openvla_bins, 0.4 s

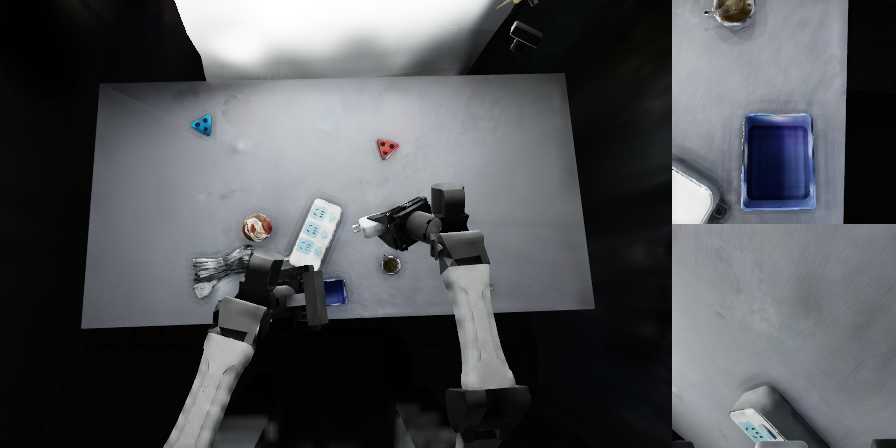R 80 1 830, -52 -22 82, 26 88 40, 25. L -80 160 820, 57 7 82, 13 98 -17, 73. Camera 910, 0 -15 -99

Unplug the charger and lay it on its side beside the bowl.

141 128 132 93 128 171 0 128 128 129 128 128 128 255
